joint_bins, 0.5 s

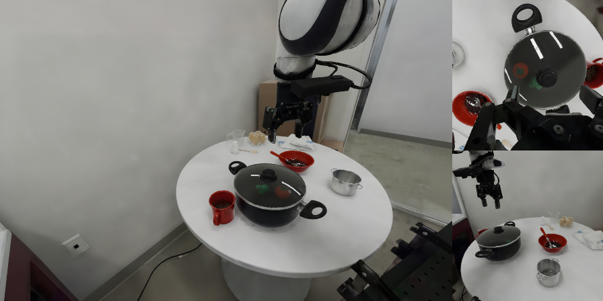R joints 2 0 6 -137 0 137 12, 488 73 283, -1 2 -100, 6 100 2, 84. Camera 137 403 501, 82 -33 -47, -40 -91 -7

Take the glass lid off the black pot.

131 149 128 136 124 141 134 255
